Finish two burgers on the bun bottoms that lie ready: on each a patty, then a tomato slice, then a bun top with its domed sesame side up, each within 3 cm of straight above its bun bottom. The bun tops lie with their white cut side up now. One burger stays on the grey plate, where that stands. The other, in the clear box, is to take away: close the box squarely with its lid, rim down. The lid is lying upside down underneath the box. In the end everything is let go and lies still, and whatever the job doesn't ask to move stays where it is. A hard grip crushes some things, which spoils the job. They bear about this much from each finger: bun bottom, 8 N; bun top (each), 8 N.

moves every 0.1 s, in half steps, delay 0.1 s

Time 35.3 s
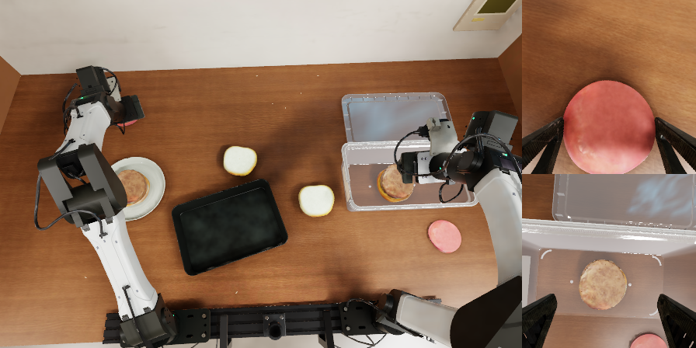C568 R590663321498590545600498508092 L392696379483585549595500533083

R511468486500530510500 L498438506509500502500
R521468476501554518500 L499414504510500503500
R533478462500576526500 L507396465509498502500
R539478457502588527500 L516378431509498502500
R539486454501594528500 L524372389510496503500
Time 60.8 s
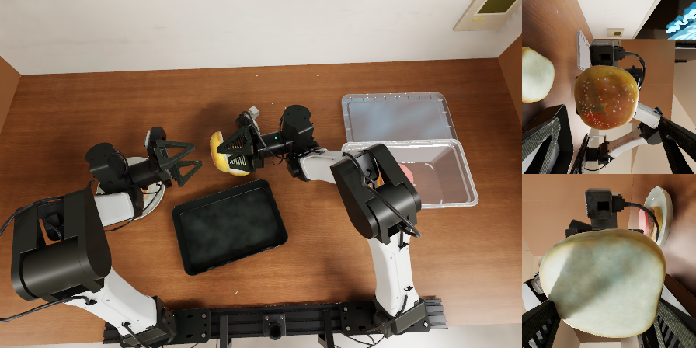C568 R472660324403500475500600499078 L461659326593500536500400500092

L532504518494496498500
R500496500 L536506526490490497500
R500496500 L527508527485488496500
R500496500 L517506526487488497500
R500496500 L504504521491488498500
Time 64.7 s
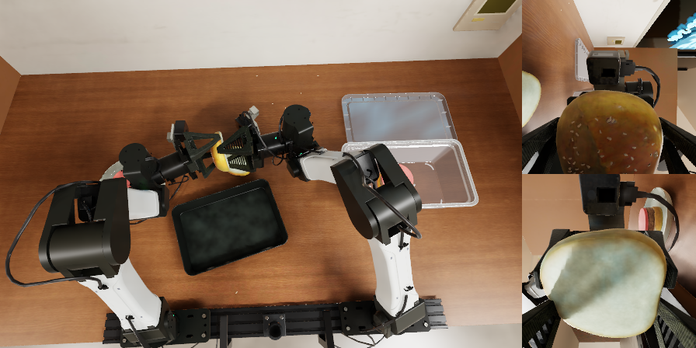C568 R472660324403500475500600500078 L474661333591500542499400502085

L500500500500500500495
L501500498500500500495
hold
hold
hold
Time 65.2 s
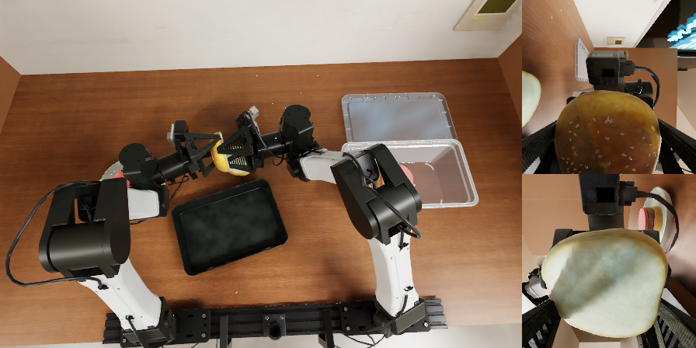C568 R472660324403500475500600500078 L474661333590500543499400502080

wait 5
R500498500502500501514
R500498500502502501514
R500500500500502500507
L498496503
R522504505 L498496503
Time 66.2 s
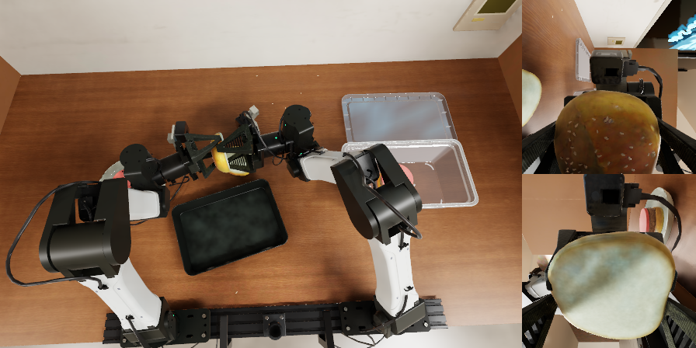C568 R472659324403500475500600500091 L475661333590500543499400502080

R543504511 L498496503
R570504517 L498496503
R597502528 L498496503
R590504525 L481498495
R568504513 L461498487502500504500
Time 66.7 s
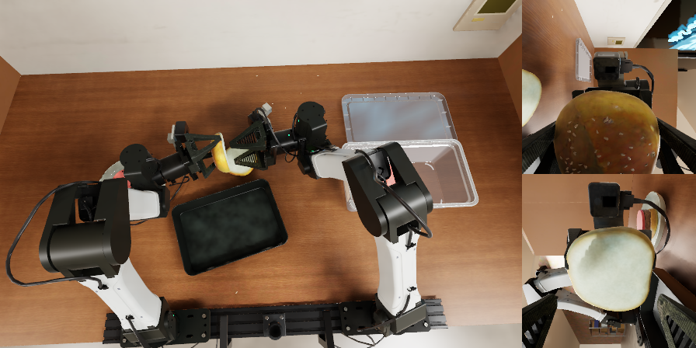C568 R482659327403500477500600499091 L475661333590500543499400502080

R537506498502494501500 L426504480491500531500
R521506493502494501500 L396498474488500557500
R514506496 L380446484537512585500
R513508500 L365440503549520605500
R512510501 L348468495534522618500
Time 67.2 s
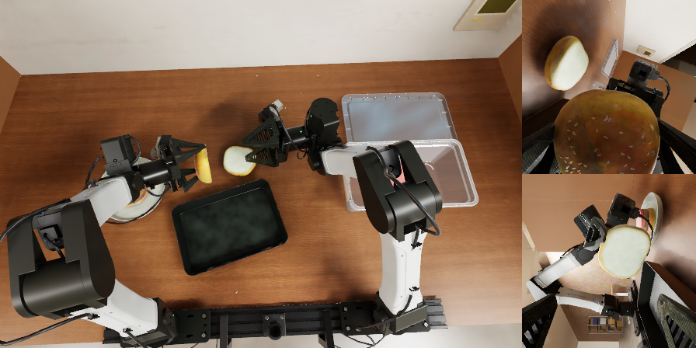C568 R487658328403500475499600501091 L461667327587529539512409540080

R513510503 L337484496528524626500
R510510503 L335494505523526625500
R506508502 L345506500504520618500
R503508500 L345510490489512611500
R500508500 L342510487480506606500
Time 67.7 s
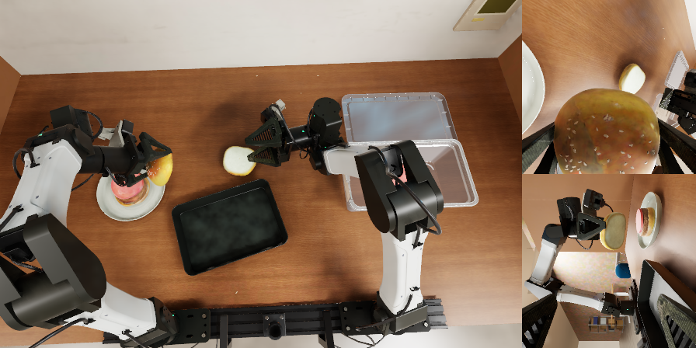C568 R488658328403499475499600500091 L435665325554579530571438534080

R500508500 L342516485476500601500
R502506501 L346524483474496597500
R502506501 L378544483476496575500
R500506503 L407552488481496556500
R499506502 L443550488487498533500
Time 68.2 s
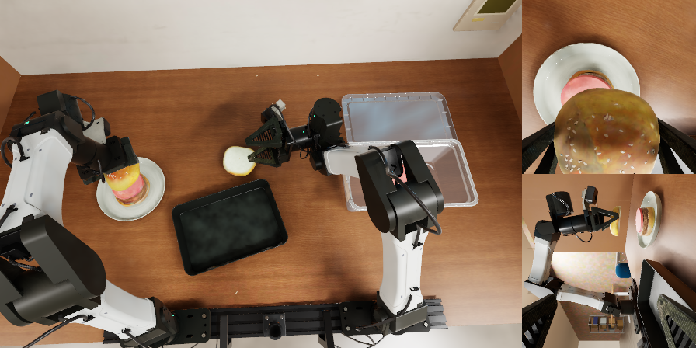C568 R489659328403499475499600500091 L409670323499598519592494538080

R500506500 L470550484486500517500
R500506500 L484536488491500508500
R500506500 L491522493493500505500
R500506500 L495514493
R500506500 L497512495
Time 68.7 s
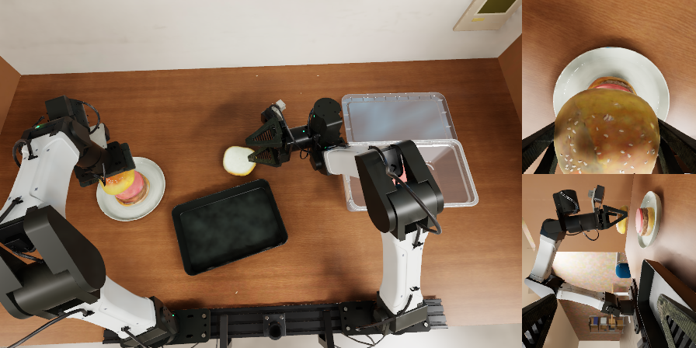C568 R489659328403499475499600500091 L405675322492599515592501539080

L497512495
L498512496
L498510496
L500508497
L498504499
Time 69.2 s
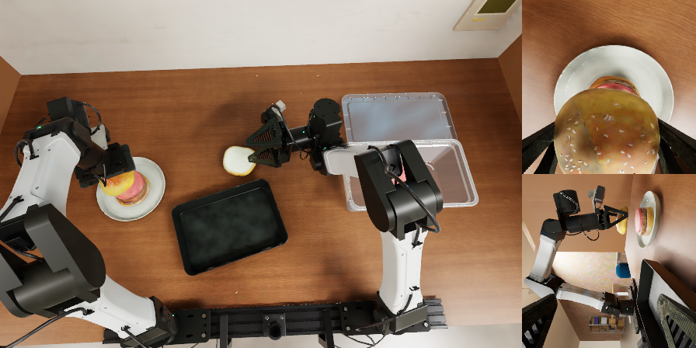C568 R489659328403500475500600500091 L405676321492599514592502539080

hold
hold
L502510501
L500520503
L502530501
L503534500
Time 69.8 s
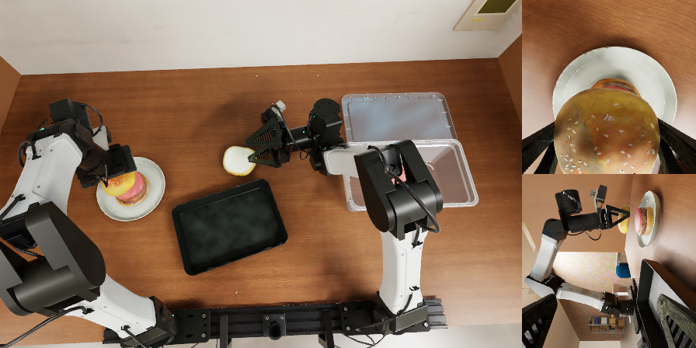C568 R489659328403500475500600500091 L405678322491599514592503538080

L504528498
L502522497
L503510500
L503504500
hold
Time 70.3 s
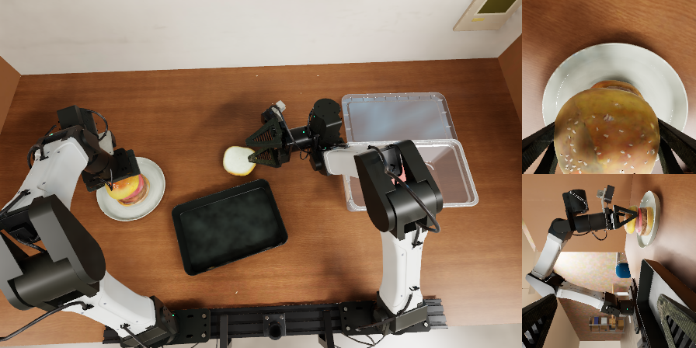C568 R489659328403500475500600500091 L405683322492599513592503538080

hold
L502500501501500498514
L502498501501500498514
L502498501501500498507
hold
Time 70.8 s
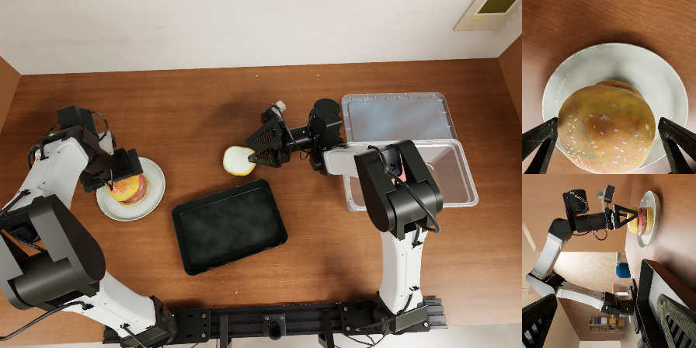C568 R489659328403500475500600500091 L405683322492599513592503538092

hold
hold
R512498504509506489500 L500480503506500502500
R518496496511506486500 L500480503506500502500
R534454496571508490500 L498464506509500505500
R549412508612508481500 L498438509515502507500
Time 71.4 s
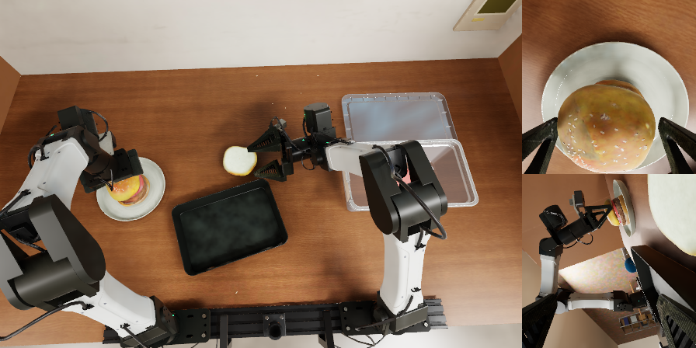C568 R492669324403508476515594469091 L405683322492599513592503538092

R568408508621510466500 L501416511518504506500
R582420509626512449500 L529412515515528507500
R589440507614516437500 L554422522511550509500
R596460494591522427500 L578436534510574510500
R601476491575526421500 L590446535510586510500
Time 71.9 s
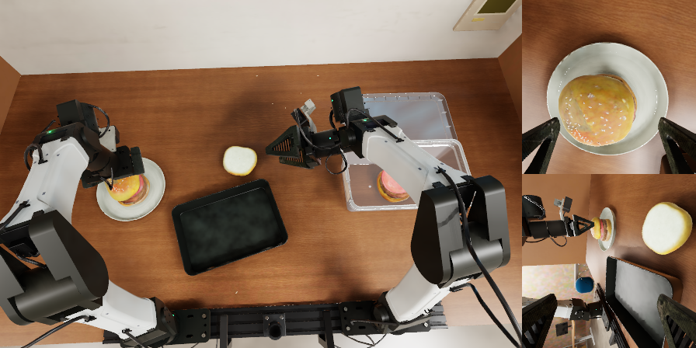C568 R505656323409541498540589520091 L411676322491598517597504524092

R606478492568530421500 L594454533508594509500
R611476495565532421500 L596458530508596509500
R615472494565536421500 L598460531507598508500
R616472492563536420500 L598460531508600506500
R602474494553534430500 L599462532508600506500
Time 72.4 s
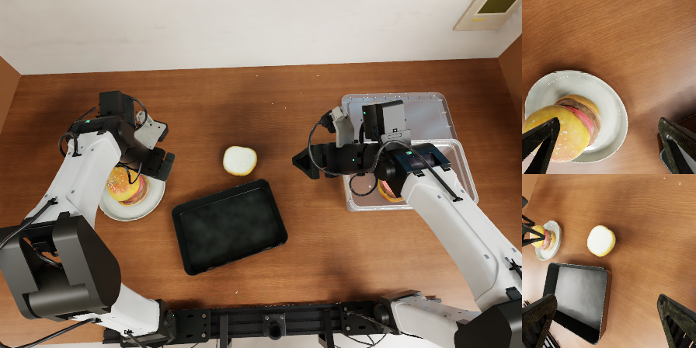C568 R525651319440571538580546539091 L430674326498598519594508466092

R587474497546528439500 L600470531505600507500
R572478499537524450500 L602478529503600505500
R565476495535520456500 L602486529502600507500
R542476498524514470500 L601488526501600506500
R527478498516508482500 L603486528501600506500
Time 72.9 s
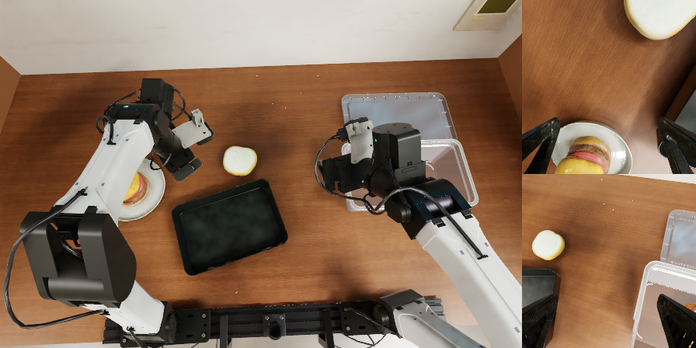C568 R540649318475573564595505532091 L452671330506599516548512413092

R513482500510504490500 L603488528502598504500
R504484498508502496500 L604490526502598504500
R501482496507500498500 L594502523500590503500
R498482496507500498500 L587510523502584501500
R498484496 L559528519503560500500
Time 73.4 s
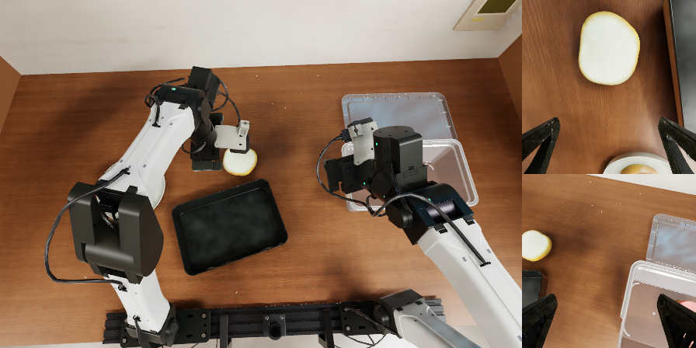C568 R542648318479572566595501530091 L470672334509599510496511401092

R500490497 L539540513501538498500
R498496499 L521538509501520496500
L514536501498510496500
L512526494495506496500
L511514493495504496500
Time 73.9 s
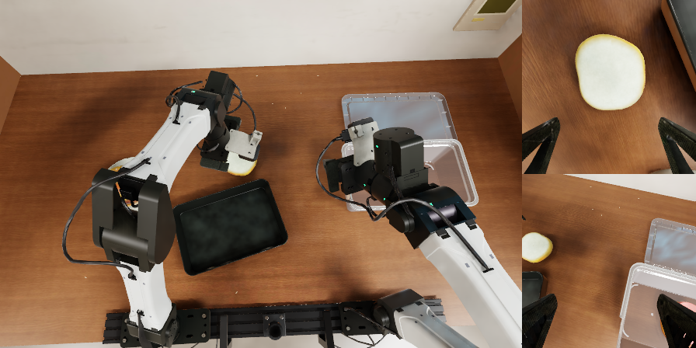C568 R542647318479571567595500530091 L475679337510599510476512404092

L511508496
L511506496
L511506496
L511506496
L511504496
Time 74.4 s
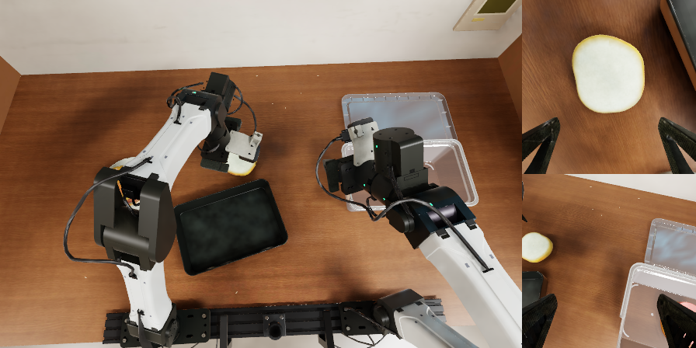C568 R542647318479571567595500530091 L476680336510599509475511404092

L507502498
hold
hold
hold
hold
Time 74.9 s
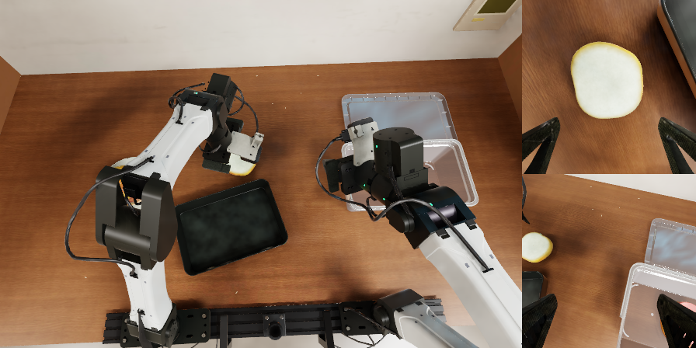C568 R541647318479571567595500530091 L477681336512599508474511404092

L505516504500504500500
L512534504499506502500
L513554503496506502500
L513564500492506504500
L507556498492504504500
L503544500493502502500
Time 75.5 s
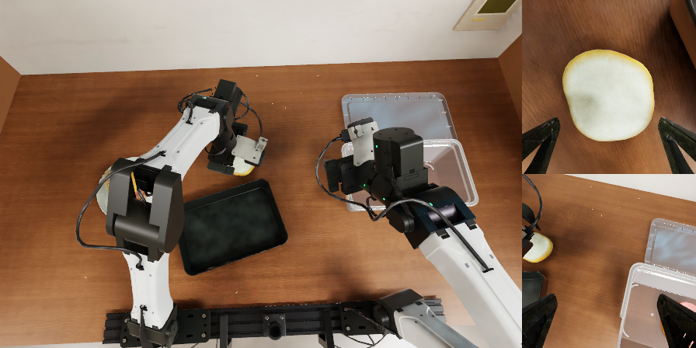C568 R541647318479571567595500530091 L479689337511599505471508405092

L503518502
L502504504
L501496506
L501496506
L501496506
L502496504
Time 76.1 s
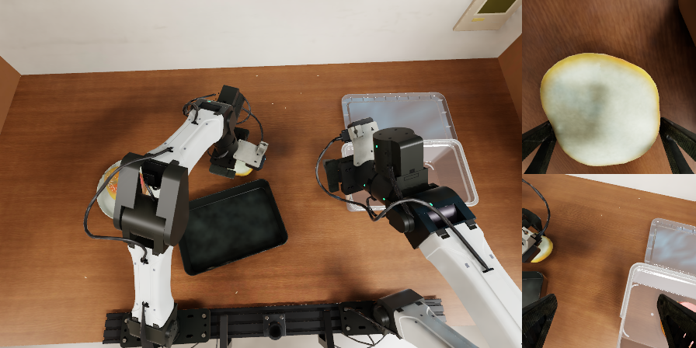C568 R541647318479571567595500530091 L479694336510599502470505405092

L502496504
L500496503
L500496503
L500496503
L500496503
L500496503
L500496503
L500496503
L500496503
L500496503502500501495
L500496503502500501495
L500496503502500501495
L500498503502500501495
L500498500502500501495
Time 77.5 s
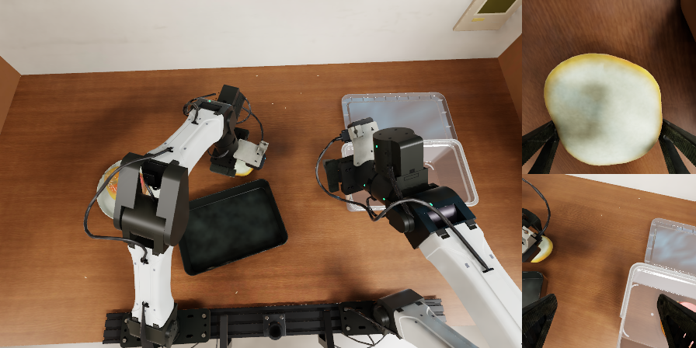C568 R541647318479571567595500530091 L479694337510599503470506405085

L500498500502500501495
L500500500500500500495
L497500500
hold
hold
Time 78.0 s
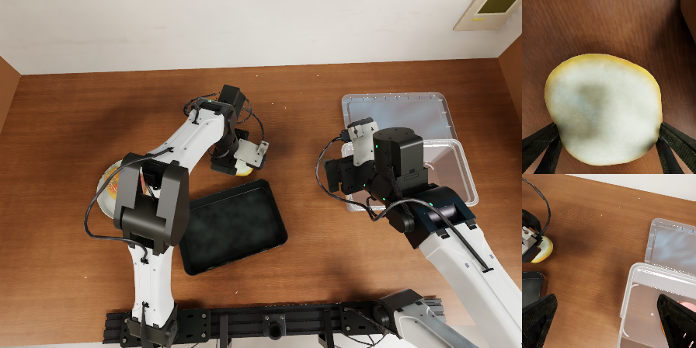C568 R541647318479571567595500530091 L480694337510599503470506405080

hold
R500498503493498515500 L499480504506498499500
R499498507488496529500 L501462508510498497500
R497496513479492552500 L511444509508488486500
R492502517470488568500 L518428509507478475500
R483502515464484581500 L536422503498458458500
R474496513464480591500 L549424493487444442500
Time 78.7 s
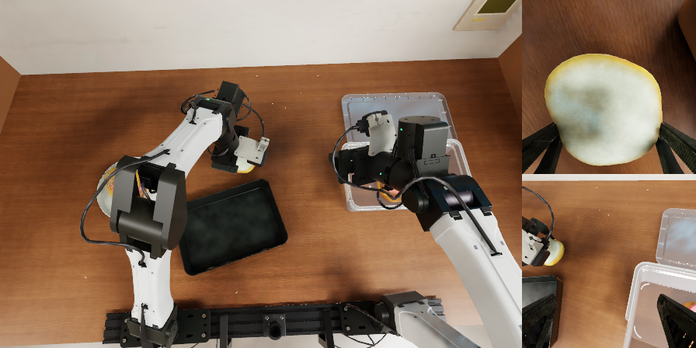C568 R544647321463571559593525528091 L481689337515599506475509404080

R471488511464480597500 L554428489478432431500
R473482509465478600500 L556432483470428425500
R474478507465478600500 L561436471460428425500
R478474508466480601500 L563436466454428423500
R483470509466482601500 L563430466448430424500
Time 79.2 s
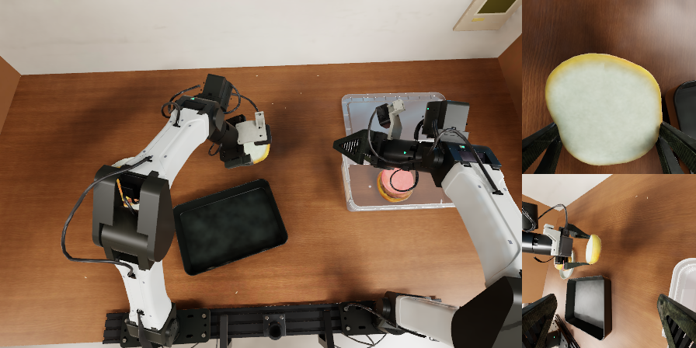C568 R542648325421548537557580518091 L493678338552585511521499402080

R489466511465484602500 L561426464444432423500
R484464513471486592500 L561424464437438422500
R484466510471484579500 L561424459428442423500
R486478486463486557500 L541444461439460445500
R489502479464492543500 L521464463453478466500
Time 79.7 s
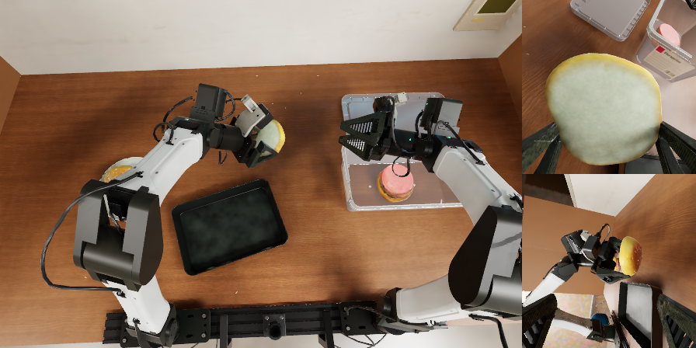C568 R540643331405511528516598514091 L503667336578561517546464419080

R485508483473496527500 L532458466451482462500
R475510483470498522500 L549444467443476450500
R478512480458498521500 L562432460425482441500
R485522478438498520500 L566428448409492438500
R497536488435500518500 L564430448400504439500
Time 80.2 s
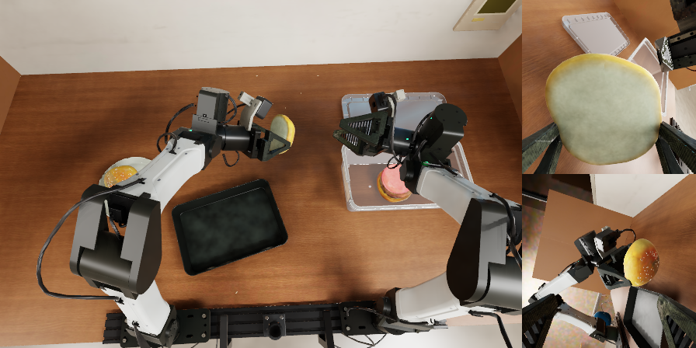C568 R537639331403500525505598519091 L513657335592537515539428442080

R499534492456500511500 L561438446393512441500
R499528494472500506500 L552458447394518450500
R499528494482500504500 L545488446391522460500
R499522494490500503500 L529512454402520476500
R500514497 L518526464410518488500
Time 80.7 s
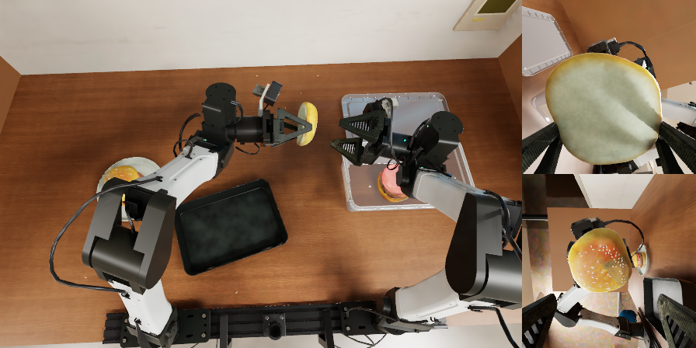C568 R537642330403500525500600501091 L524641331600505500505405468080

R500506500 L508530473434512496500
L504532482452508503500
L501532486466506504500
L500530490479504504500
L500530490483504505500
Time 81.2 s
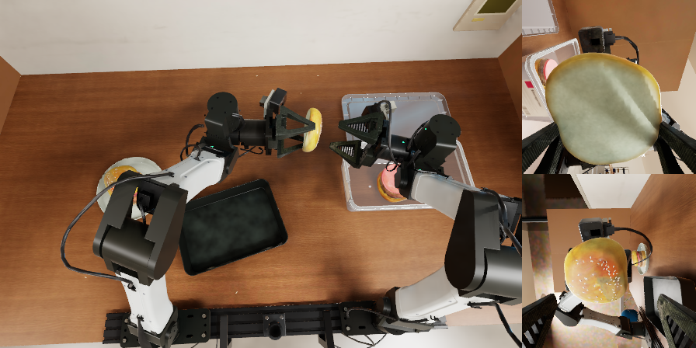C568 R537643330403500525499600499091 L525641328600499494498400495080

L500530490486502504500
L501526493490502503500
L501516496493502502500
L501508498
hold
